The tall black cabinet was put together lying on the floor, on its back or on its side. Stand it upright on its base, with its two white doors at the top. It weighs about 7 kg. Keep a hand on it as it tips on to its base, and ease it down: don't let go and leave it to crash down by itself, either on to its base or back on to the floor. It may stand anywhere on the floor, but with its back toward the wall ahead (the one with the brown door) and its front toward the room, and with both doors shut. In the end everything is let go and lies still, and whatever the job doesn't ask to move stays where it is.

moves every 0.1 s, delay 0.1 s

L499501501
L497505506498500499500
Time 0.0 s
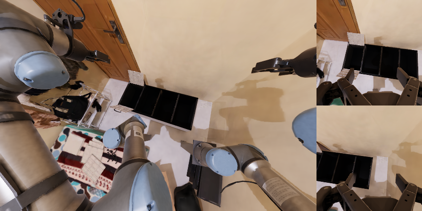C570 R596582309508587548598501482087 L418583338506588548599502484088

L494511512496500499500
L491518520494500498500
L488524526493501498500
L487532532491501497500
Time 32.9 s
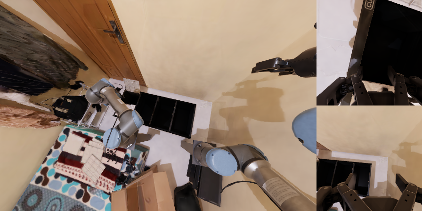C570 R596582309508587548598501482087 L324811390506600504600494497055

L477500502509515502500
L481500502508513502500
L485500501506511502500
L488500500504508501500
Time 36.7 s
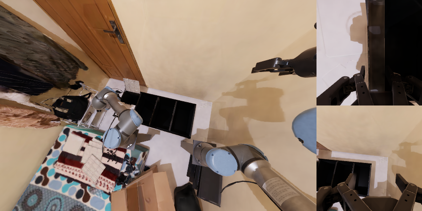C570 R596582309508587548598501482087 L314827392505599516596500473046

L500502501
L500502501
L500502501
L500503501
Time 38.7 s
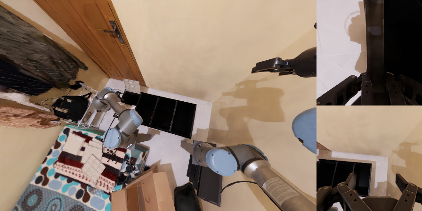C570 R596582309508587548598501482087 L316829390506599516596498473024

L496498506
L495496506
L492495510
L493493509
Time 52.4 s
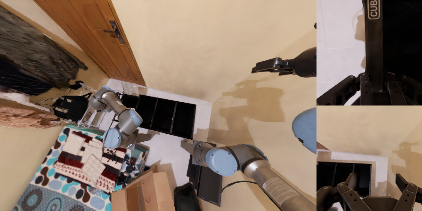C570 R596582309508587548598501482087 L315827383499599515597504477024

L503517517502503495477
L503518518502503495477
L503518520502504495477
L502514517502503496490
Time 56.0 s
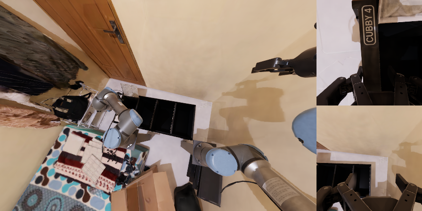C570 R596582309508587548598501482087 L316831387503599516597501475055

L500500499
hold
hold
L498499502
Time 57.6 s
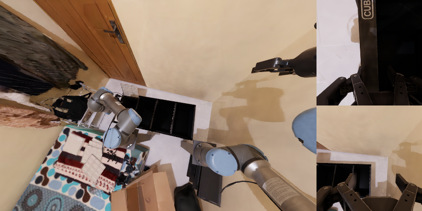C570 R596582309508587548598501482087 L315829376505599516597499476055

L498498494500499500500
L497498495
L497497493
L497497494
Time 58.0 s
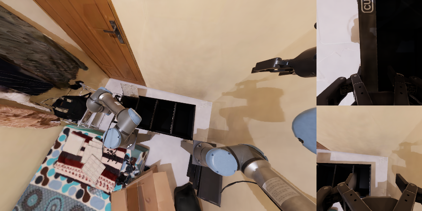C570 R596582309508587548598501482087 L314829374505599516597499477055

L498498495
L498498496
L498499496501499500500
L498498496
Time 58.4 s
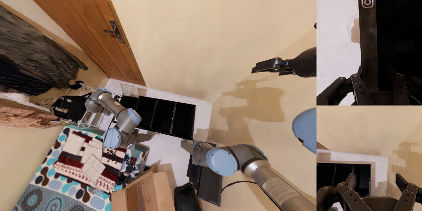C570 R596582309508587548598501482087 L314828372505599516597499477055

L498499497
L499499497
L498499498
L499499497
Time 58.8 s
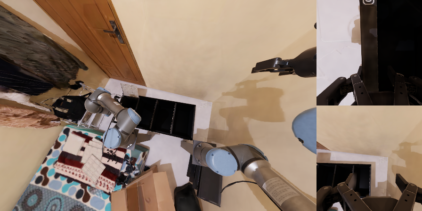C570 R596582309508587548598501482087 L313828371505598517598499478055

L499498498
L499498498
L498498498
L498499498
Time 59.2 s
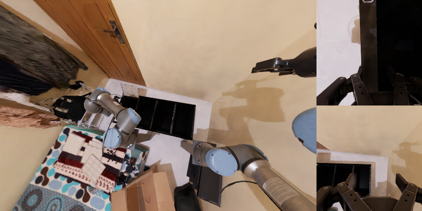C570 R596582309508587548598501482087 L313827370505598517598499478055

L498499498
L499499498
L499499498
L499499498
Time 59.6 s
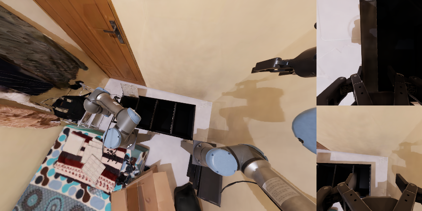C570 R596582309508587548598501482087 L313827369505598517598499478055

L498499498500499500500
L498499499
hold
hold
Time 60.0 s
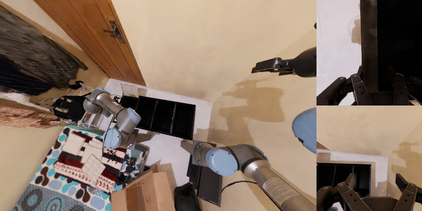C570 R596582309508587548598501482087 L313827368505598517598499479055

hold
L498499501500500500492
L498499502500500500492
L498499502500500500492
L498499502
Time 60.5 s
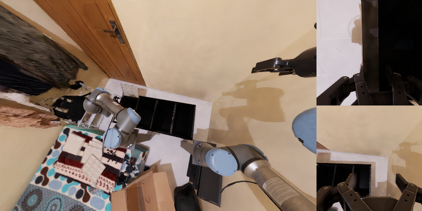C570 R596582309508587548598501482087 L312827368505598517598499479046

L498499501
L498499502
L498499502500500501491
L497499502500500501491
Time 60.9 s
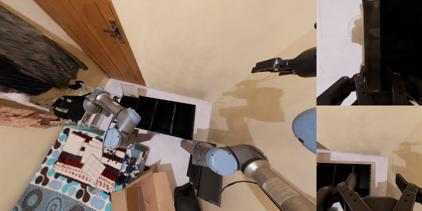C570 R596582309508587548598501482087 L312827369505598517598499479046

L498499502500500501492
L499499502
hold
L500500501500500500495
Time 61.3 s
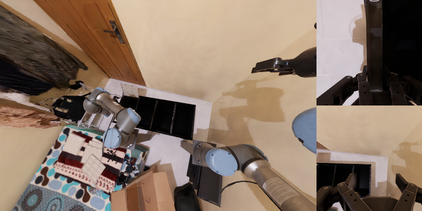C570 R596582309508587548598501482087 L311826369504598517598500479037

L500500500500500500495
L500500500500500500495
hold
hold
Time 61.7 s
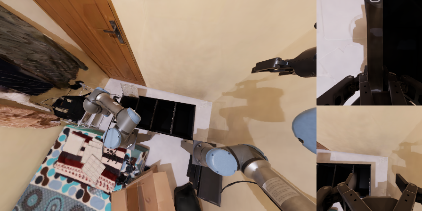C570 R596582309508587548598501482087 L311826370504598517598500479032

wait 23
L500500500500500500494
L500500500500500500494
L500500500500500500495
hold
hold
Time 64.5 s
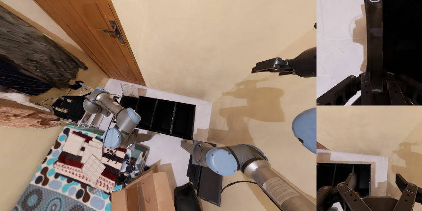C570 R596582309508587548598501482087 L311826369504598517598500479026

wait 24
L500499500
hold
hold
hold
hold
hold
hold
hold
L500500500500500500493
L500500500500500500493
L500500500500500500493
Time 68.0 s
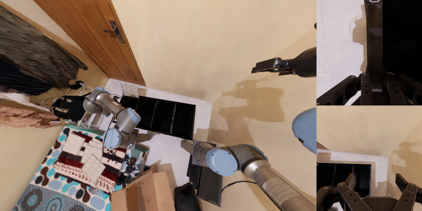C570 R596582309508587548598501482087 L311826369504598517598500479025

hold
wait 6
L500500500500500500488
hold
hold
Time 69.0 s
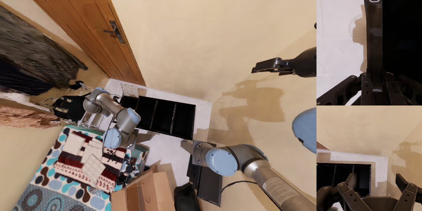C570 R596582309508587548598501482087 L311826369504598517598500479024

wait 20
L500499501
hold
hold
L500498501
L499498501
L499498501
L499498502
L499497502
L498497502
L498497502
L498497503
L498497503
L498497503
L497497503
L497496503
L497496503
L497496503
L497496503
L497496503
L497496503
L497496503
L497495503
L497495503
L497496503501500502490
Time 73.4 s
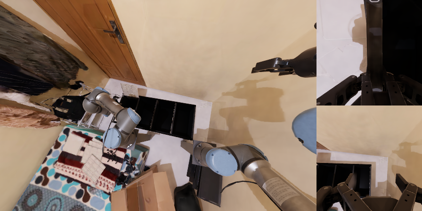C570 R596582309508587548598501482087 L311825369504599516598499479024

L497496503
L496496503
L500500500500500500490
L500500500
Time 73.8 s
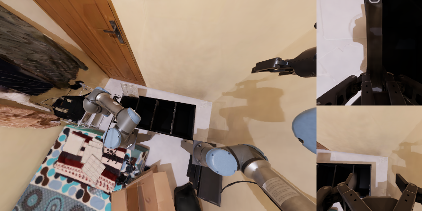C570 R596582309508587548598501482087 L312825369504599516598500479024

L499506501
L498511501
L499508500
L496515502
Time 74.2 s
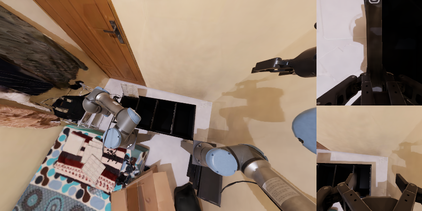C570 R596582309508587548598501482087 L312825369504599516598500479024

L495514502
L493519504
L492516504
L492513504
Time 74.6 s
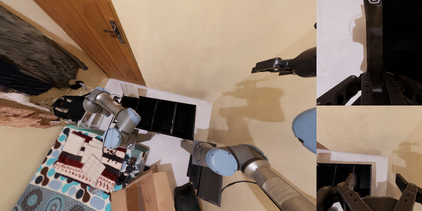C570 R596582309508587548598501482087 L313826368504599516598499479024

L490518504
L489513504
L489516504501500501476
L489516504501500501477
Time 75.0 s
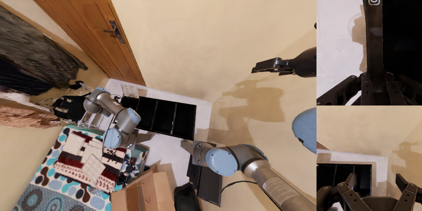C570 R596582309508587548598501482087 L313828369505599516598498479024

L489511503501500502476
L486516507501500502525
L484514507501500502525
L500500500500500500525
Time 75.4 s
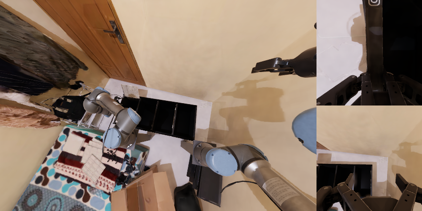C570 R596582309508587548598501482087 L315828367505599515598498479028

L500500500500500500516
L500490499
L508495493
hold
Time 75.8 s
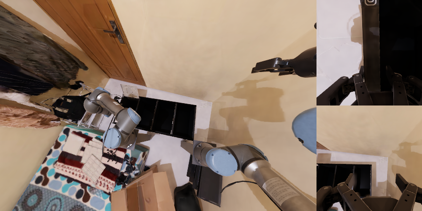C570 R596582309508587548598501482087 L314828368505599515598498479048

hold
L502502498
L502502498
L501502497500500500496
L500502496
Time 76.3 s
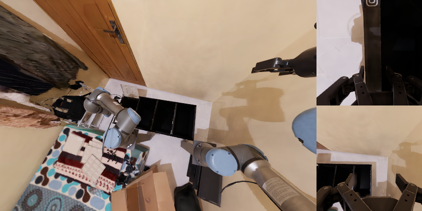C570 R596582309508587548598501482087 L314828368505599515598498479048

L499502496
L499502496
L499501497
L498501497501499500500
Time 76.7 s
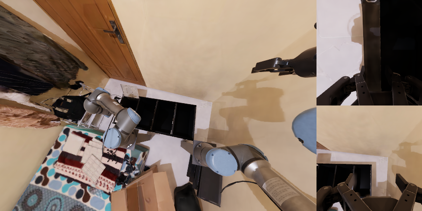C570 R596582309508587548598501482087 L314828367505599515598498479045

L498501497
L499501498
L500501498500500500491
L500500498500500501491
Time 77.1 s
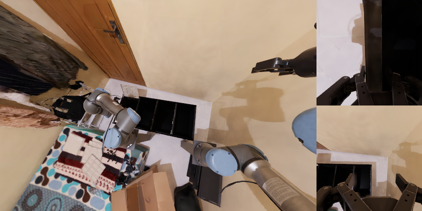C570 R596582309508587548598501482087 L313829366505599516598499480044

L499501498500500501491
L498501497
L498501498
L498500498
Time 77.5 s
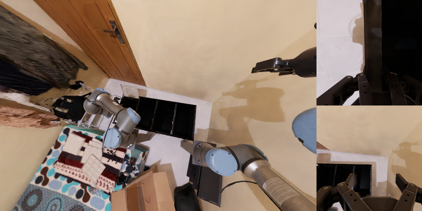C570 R596582309508587548598501482087 L313829365504599516598499480035

hold
L500499499
hold
hold
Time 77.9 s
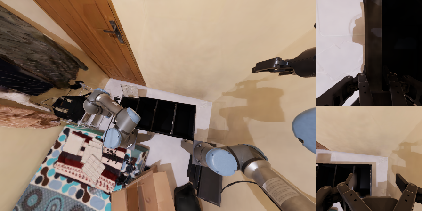C570 R596582309508587548598501482087 L313829365504599516598499480035

L498498501
L498499501
L498499501
hold
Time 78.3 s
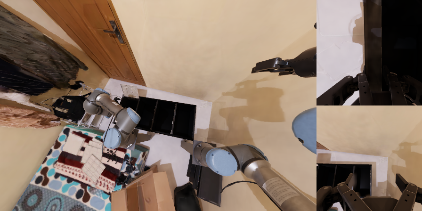C570 R596582309508587548598501482087 L313829365504599516598500480035

hold
hold
L501500500501500500494
L501500500501499500494
L500499501501499500492
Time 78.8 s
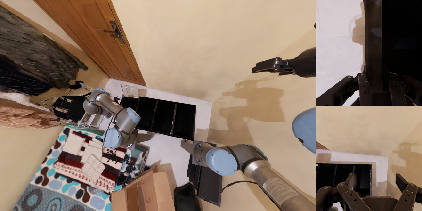C570 R596582309508587548598501482087 L313829365504599516598500480032

hold
hold
hold
hold
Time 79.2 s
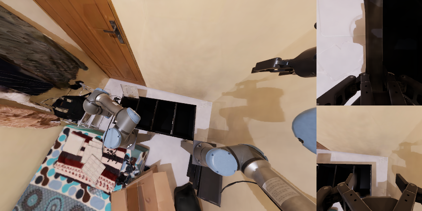C570 R596582309508587548598501482087 L313828365504599517598500481027

hold
L500499501501500500495
L500499500500500500495
L500499500500500500491
L501500500500500500495
L501500500500500500477
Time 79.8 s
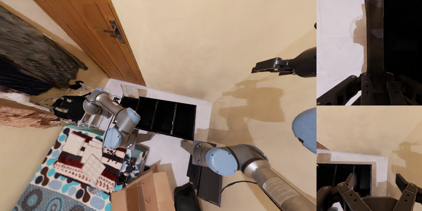C570 R596582309508587548598501482087 L313828365504598517598500481024

L501500500500500500477
L501500500500500500477
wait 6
L501499501
hold
hold
L500498501
L500498501
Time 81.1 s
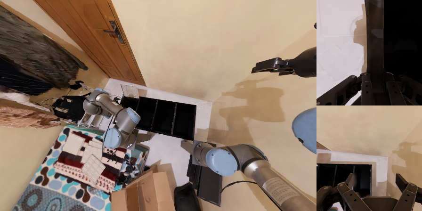C570 R596582309508587548598501482087 L313828365504598517598500481024

L500498502
L500500500
hold
L499498501
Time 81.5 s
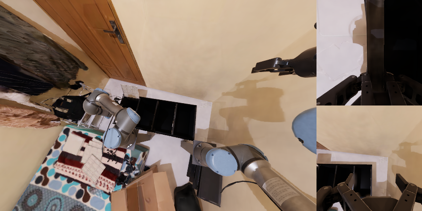C570 R596582309508587548598501482087 L314829363505598517598499481024

L497503502
L497505499
L497509497
L496513497
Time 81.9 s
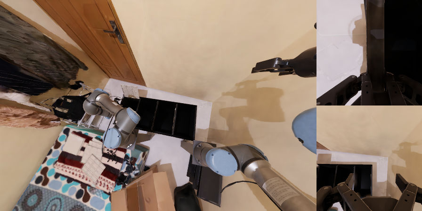C570 R596582309508587548598501482087 L315829363505598517598498481024

L496517496
L494516496
L492521497
L491524494501500503490
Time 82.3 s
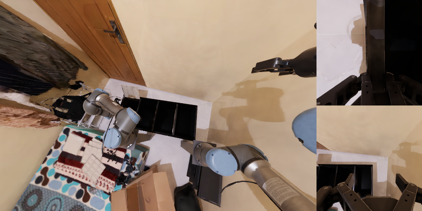C570 R596582309508587548598501482087 L317831362507598517598497481024

L492520494500500503476
L485524498501501505476
L483524498501500505476
L483517497501500505475
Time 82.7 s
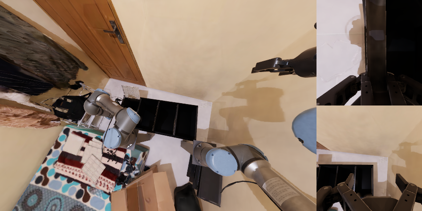C570 R596582309508587548598501482087 L320831361509598516598494482025

L479522500502501506476
L481515498501500505523
L500500500500500500522
L500500500500500500523
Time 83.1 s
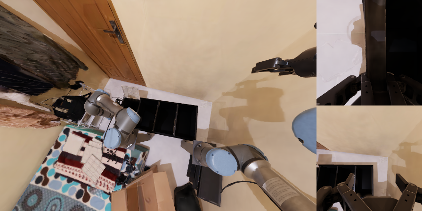C570 R596582309508587548598501482087 L320833361507598517598496481033

L498501500500500501516
L498501501
L501502499
L501502499
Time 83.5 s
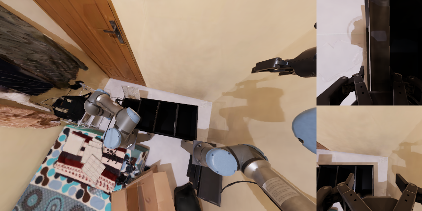C570 R596582309508587548598501482087 L319832361507598517598497481049

L502497496499498498500
L503492492498495497500
L502491493498495497500
L500490494499495498494
L500490494499495497494
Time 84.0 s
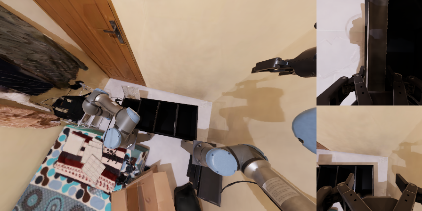C570 R596582309508587548598501482087 L320830359509598516599493486049

L500491494499496498490
L499495498499498499495
hold
hold
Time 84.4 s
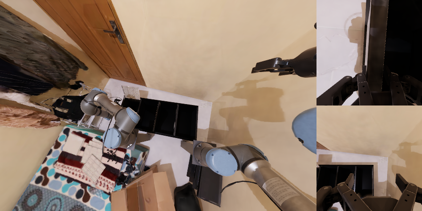C570 R596582309508587548598501482087 L320828358510598515599491490038

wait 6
L500499500
L500499500500500500494
L500499500500500500494
L500500500500500500493
hold
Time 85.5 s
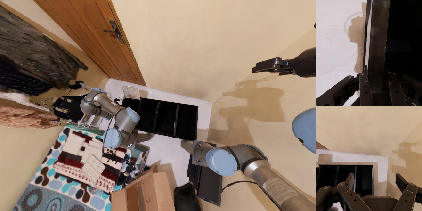C570 R596582309508587548598501482087 L320828358510598515599491490032

hold
hold
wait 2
L500499500500500500492
L500499500500499500492
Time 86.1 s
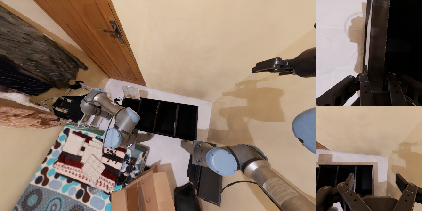C570 R596582309508587548598501482087 L320828358510598515599491490030

L500499500500499500471
L500500500500500500475
L500500500500500500475
L501500500500500500475
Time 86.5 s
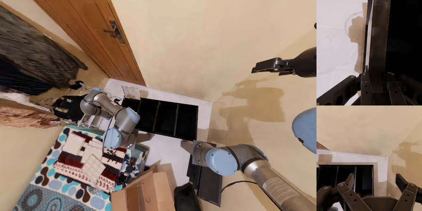C570 R596582309508587548598501482087 L320827358510598515599491491026

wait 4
L501500501
hold
L501500502
L501500503
L502500505501501499490
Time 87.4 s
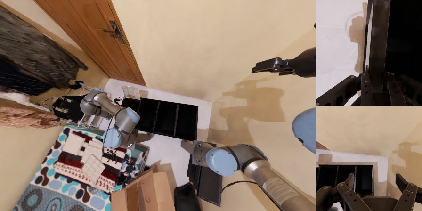C570 R596582309508587548598501482087 L320827358510598515599492491026

L502500506
L500500500500500500490
L500500500
L499499501
